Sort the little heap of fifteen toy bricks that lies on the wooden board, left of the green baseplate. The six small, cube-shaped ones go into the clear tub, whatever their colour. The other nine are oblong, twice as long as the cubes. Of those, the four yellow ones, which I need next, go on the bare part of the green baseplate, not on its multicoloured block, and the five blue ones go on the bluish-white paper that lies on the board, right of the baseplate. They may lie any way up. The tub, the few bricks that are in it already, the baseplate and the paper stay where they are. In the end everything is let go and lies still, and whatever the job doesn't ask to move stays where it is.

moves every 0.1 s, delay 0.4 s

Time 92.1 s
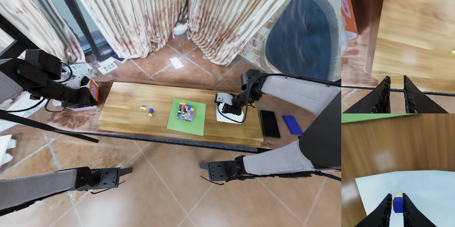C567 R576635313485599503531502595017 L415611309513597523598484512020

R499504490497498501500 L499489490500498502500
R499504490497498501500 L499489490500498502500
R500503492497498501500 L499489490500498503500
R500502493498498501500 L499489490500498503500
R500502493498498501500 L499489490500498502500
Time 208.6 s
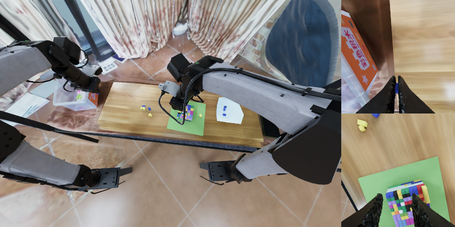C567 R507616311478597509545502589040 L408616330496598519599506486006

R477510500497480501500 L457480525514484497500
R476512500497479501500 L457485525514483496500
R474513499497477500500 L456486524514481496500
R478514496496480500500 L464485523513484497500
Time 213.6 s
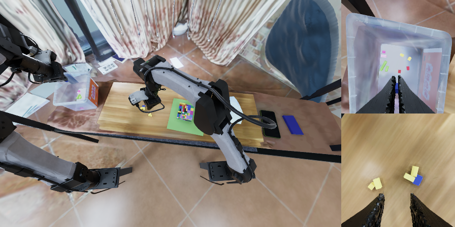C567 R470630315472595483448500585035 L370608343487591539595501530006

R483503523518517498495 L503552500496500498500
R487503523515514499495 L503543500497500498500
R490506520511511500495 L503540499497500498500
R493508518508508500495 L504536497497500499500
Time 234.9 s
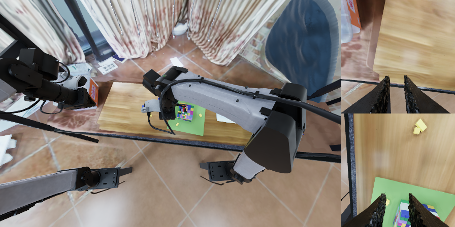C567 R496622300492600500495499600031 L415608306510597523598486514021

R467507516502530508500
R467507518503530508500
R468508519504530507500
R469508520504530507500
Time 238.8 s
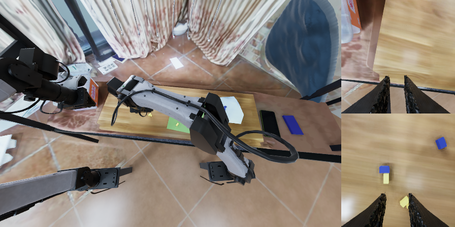C567 R469629314500595530600498509031 L415608306510597523598486514021

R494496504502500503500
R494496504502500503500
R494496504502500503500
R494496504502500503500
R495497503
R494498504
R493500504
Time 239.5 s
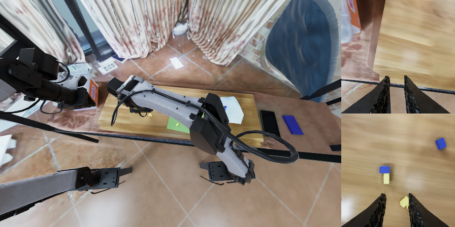C567 R469629314500595531600498509031 L415608306510597523598486514021

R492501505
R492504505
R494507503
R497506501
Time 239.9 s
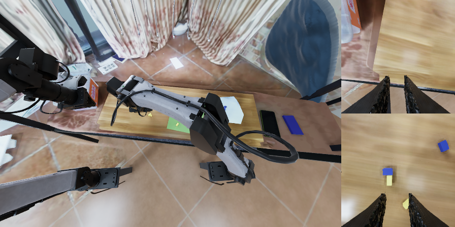C567 R467628314498595532600499509031 L415608306510597523598486514021

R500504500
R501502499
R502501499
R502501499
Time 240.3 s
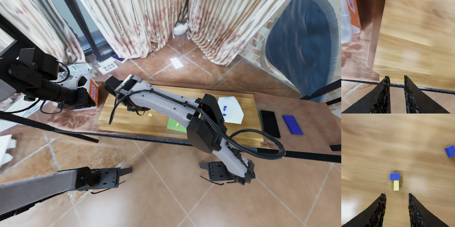C567 R465629316496594533600501509031 L415608306510597523598486514021

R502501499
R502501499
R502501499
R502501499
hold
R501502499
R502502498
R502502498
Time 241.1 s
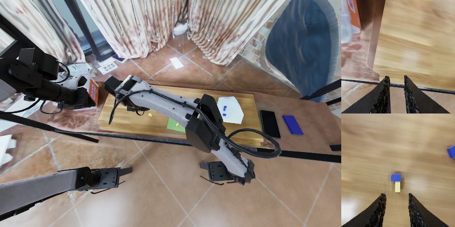C567 R464629316496594533600502509031 L415608306510597523598486514021

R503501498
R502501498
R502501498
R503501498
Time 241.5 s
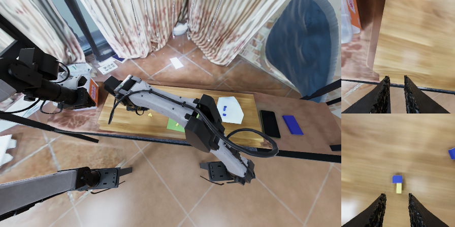C567 R464629317495594533600502509031 L415608306510597523598486514021

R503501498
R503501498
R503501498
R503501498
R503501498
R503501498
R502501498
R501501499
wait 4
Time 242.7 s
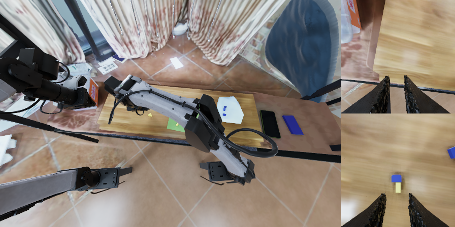C567 R464629317496594533600501509031 L415608306510597523598486514021

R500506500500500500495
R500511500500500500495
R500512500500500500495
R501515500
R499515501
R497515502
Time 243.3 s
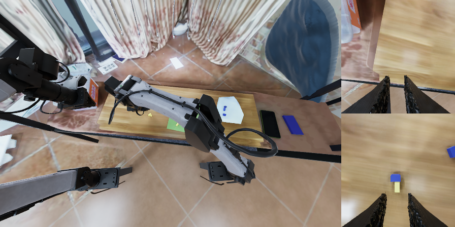C567 R464630316497594533600500509029 L415608306510597523598486514021

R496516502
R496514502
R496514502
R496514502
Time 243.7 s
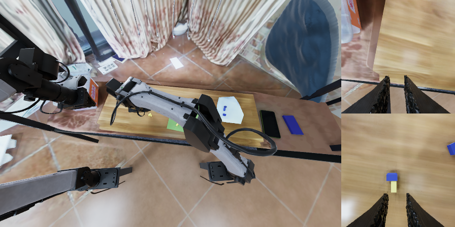C567 R465632316499595532600499509026 L415608306510597523598486514021

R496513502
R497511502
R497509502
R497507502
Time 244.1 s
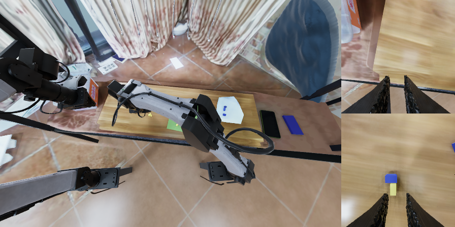C567 R466635316499595532600498509026 L415608306510597523598486514021

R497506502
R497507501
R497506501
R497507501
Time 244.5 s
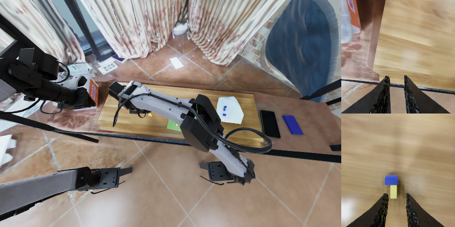C567 R465636316499595532600499509026 L415608306510597523598486514021

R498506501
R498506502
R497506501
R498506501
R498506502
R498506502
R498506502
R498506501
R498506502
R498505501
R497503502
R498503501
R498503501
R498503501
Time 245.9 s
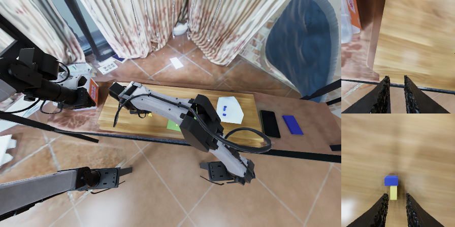C567 R465637316498595532600499509026 L415608306510597523598486514021

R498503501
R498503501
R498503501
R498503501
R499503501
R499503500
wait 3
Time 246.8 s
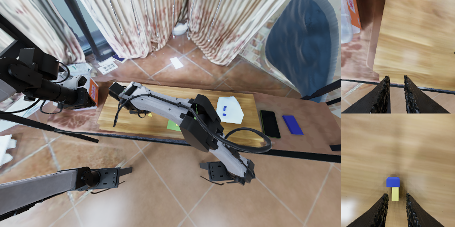C567 R465637316498595532600500509026 L415608306510597523598486514021

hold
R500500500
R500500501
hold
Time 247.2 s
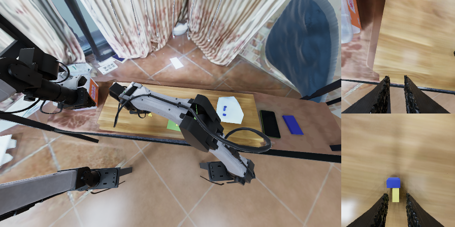C567 R465638316497595532600500509026 L415608306510597523598486514021

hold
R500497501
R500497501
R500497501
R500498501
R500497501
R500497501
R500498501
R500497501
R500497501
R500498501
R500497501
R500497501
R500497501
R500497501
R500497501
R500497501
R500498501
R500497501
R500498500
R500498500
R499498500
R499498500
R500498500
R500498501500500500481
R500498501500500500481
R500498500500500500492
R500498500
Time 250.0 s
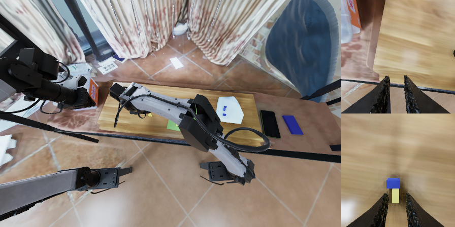C567 R465638316498595532600500509026 L415608306510597523598486514021

R500498500
R500498500
R500498500
R500498501
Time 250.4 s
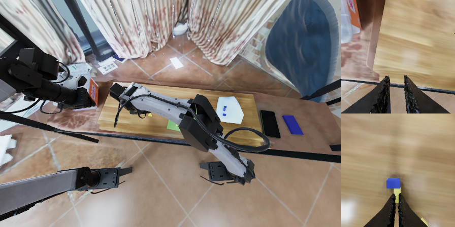C567 R465638316498595532600500509006 L415608306510597523598486514021

R500491501
R500484501
R501470500
R504461498
R520464490499500498494
R533469484498500497494
R543472479498501496495
R540464481
R538461483502500504495
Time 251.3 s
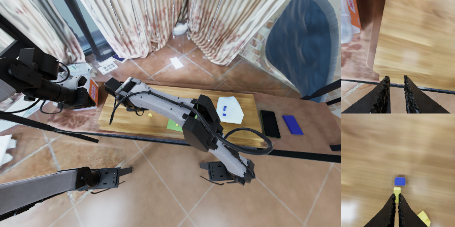C567 R462631317494594534600503509006 L415608306510597523598486514021

R538465484503500505495
R522472493504500506495
R522476494504500506495
R526478492503500506495
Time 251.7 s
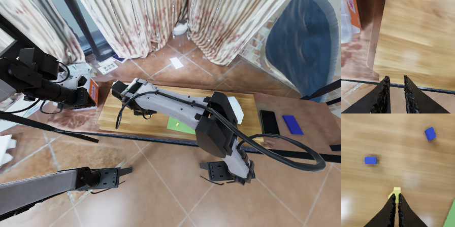C567 R476629310503596529599494509006 L415608306510597523598486514021

R537478486503500504495
R525475492503500505495
R523476493504500506495
R527480491503500506495
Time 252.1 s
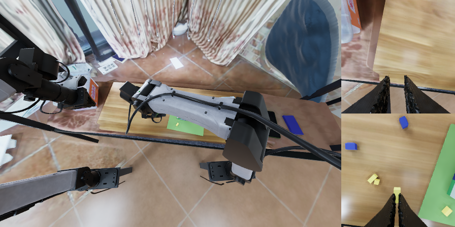C567 R486625305503596529600495508006 L415608306510597523598486514021

R539484485502500504495
R528482490502499504495
R525482490503499505495
R528486488502498504495
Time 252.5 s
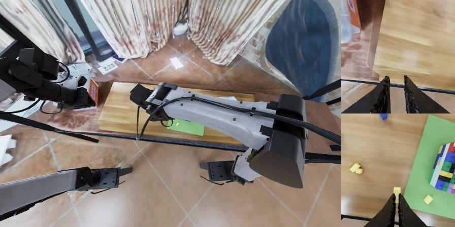C567 R494622301502595530600495507006 L415608306510597523598486514021

R539490482501498502495
R538498484502499503495
R534508485502498503495
R527513488501498503495
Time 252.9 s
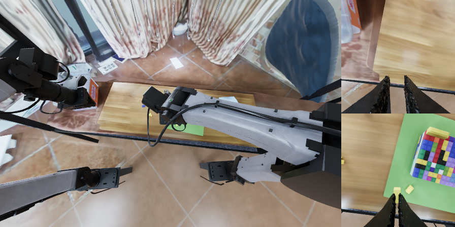C567 R504620297502595530600496505006 L415608306510597523598486514021

R515517494502498504495
R504515500503498505495
R499514502503498506495
R497511503503498506495
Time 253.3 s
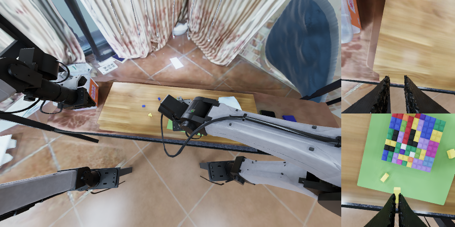C567 R519623290505596529600494505006 L415608306510597523598486514021

R497507502502499505495
R498507502502499504495
R498507501501499504495
R501509500501499503495
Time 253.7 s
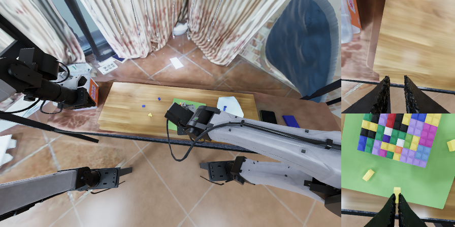C567 R522630289505595529600493505006 L415608306510597523598486514021

R501509499
R501509499
R501509499
R501508499
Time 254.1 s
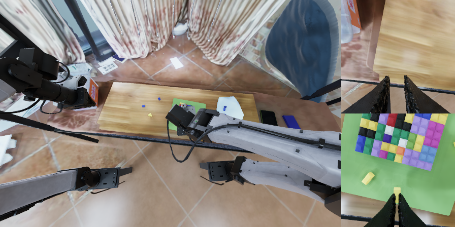C567 R522632289503595531600496505006 L415608306510597523598486514021

R501505500
R500503500
hold
R501502499
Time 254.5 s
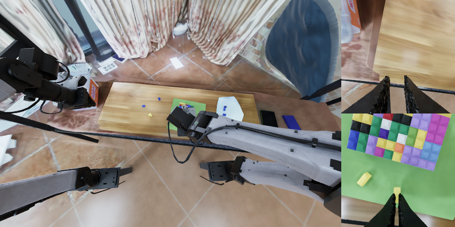C567 R523635289502595532600496505006 L415608306510597523598486514021

R502502499
R502502499
R502501499
hold
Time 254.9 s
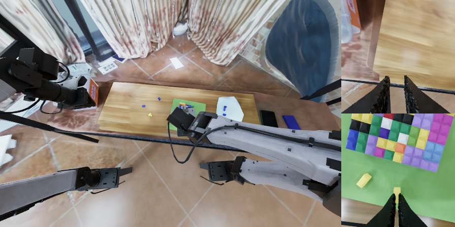C567 R522636289502595532600497505006 L415608306510597523598486514021

hold
R500500499499498501514
R500500499499498501511
R500500499499498501508
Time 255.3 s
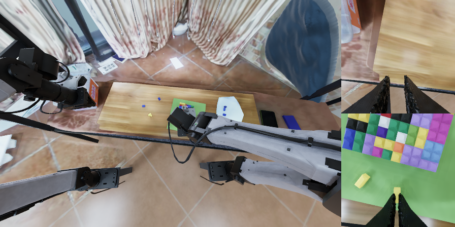C567 R523636289502595532600497504006 L415608306510597523598486514021

hold
hold
R500499498
R500491498
R499481499
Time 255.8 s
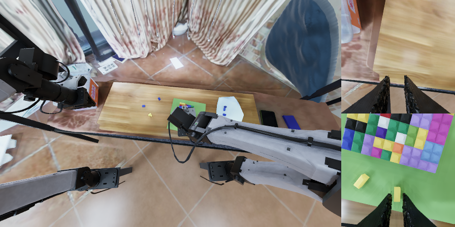C567 R523636289502595532600496505017 L415608306510597523598486514021

R498465500
R495448501
R482442509503499502500
R473446513503498501500
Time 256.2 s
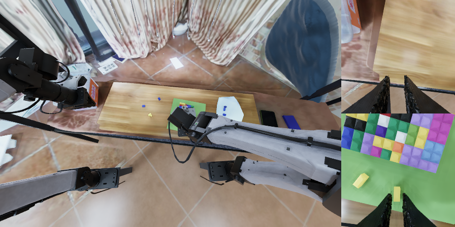C567 R523636289502595531600496506017 L415608306510597523598486514021

R469465515503498499524
R469485515502498496524
R470498514502498495513
R481499509502499496500
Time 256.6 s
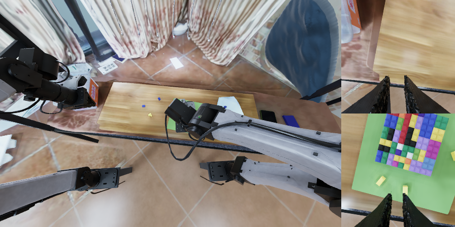C567 R519626291498594533600500506017 L415608306510597523598486514021

R478496512504500498500
R472495516505500499500
R462496521506499499500
R474497515504499499500
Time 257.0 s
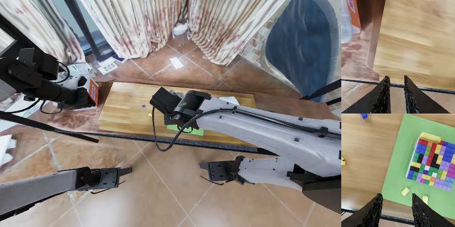C567 R506619298496593535600501508040 L415608306510597523598486514021

R475497515505500499500
R471497517505500500500
R460498522506499500500
R472499515505499499500
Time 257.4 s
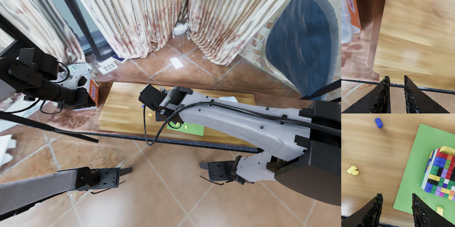C567 R497620303497593537600500510040 L415608306510597523598486514021

R473501514505499499500
R470501516506499500500
R461502522507499500500
R472502515505499499500
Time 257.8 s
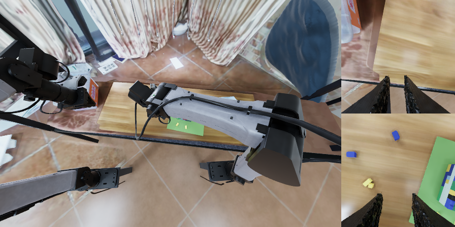C567 R489621308496592539599500510040 L415608306510597523598486514021

R475503513505499499500
R478502511505498499500
R475502513506498499500
R478504510505498499500
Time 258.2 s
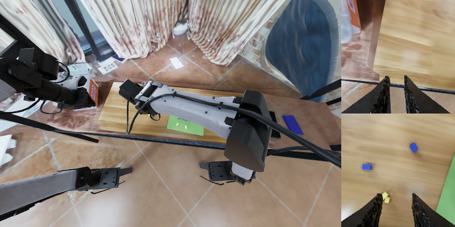C567 R479623313495590542599501511040 L415608306510597523598486514021

R485502507504498498500
R487501506504499499500
R488500506504499499500
R488501506503499499500
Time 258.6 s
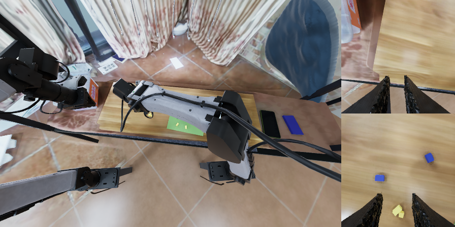C567 R471626317493589545599501512040 L415608306510597523598486514021

R488502505503499498500
R489502504503499498500
R490502503502499498500
R492502502502499497500
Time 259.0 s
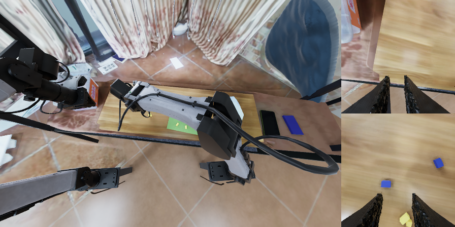C567 R468628319493589546599501512040 L415608306510597523598486514021

R494501501502499497500
R498501499501499497500
R500500498501499497500
R499499498501499497500
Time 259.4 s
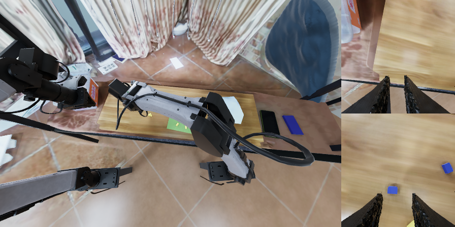C567 R465629321492588547599502512040 L415608306510597523598486514021

R500499498501499497500
R500499498501499497500
R499499498501499497500
R500499498501499497500
R500499498501499497500
R499500498501499497500
R499499498501499497500
R500499498501499497500
R499499498501499497500
R499500498501499497500
R499499498501499497500
R499500498501499497500
R499500498501499497500
R500500498501499497500
R499500498501499497500
R499500498501499497500
R499500498501499497500
R499500498501499497500
R499500498501499497500
R500500498501500497500
R501500498
hold
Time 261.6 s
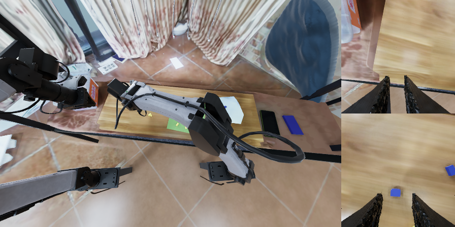C567 R464630322492588547599502513040 L415608306510597523598486514021

R502500500
hold
hold
R499505504501501500492
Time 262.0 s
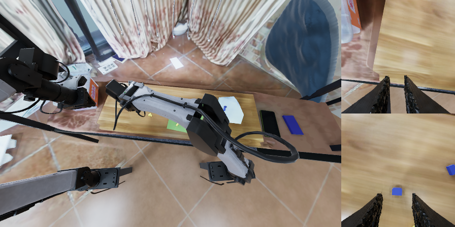C567 R463630321493588548599500513040 L415608306510597523598486514021

R498510507501502500492
R498511506500502500495
R499511505
R500508504
R499504504
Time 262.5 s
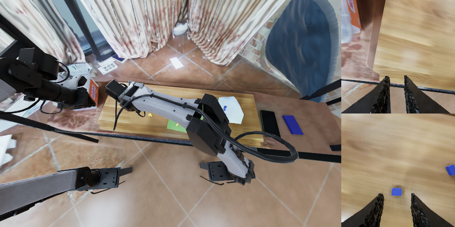C567 R463630321494588548599500513037 L415608306510597523598486514021

R499506504
R498509504
R498510504
R498513504
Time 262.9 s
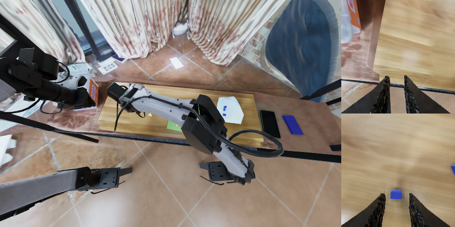C567 R463634321496588547599498513033 L415608306510597523598486514021

R499514504
R499514504
R500512504
R500510503
R500508503
R500507503
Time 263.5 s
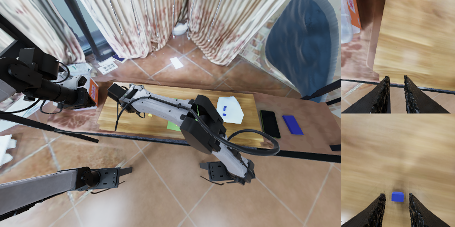C567 R463635322495588547599498513033 L415608306510597523598486514021

R500506503
R500506503
R500506503
R500506503
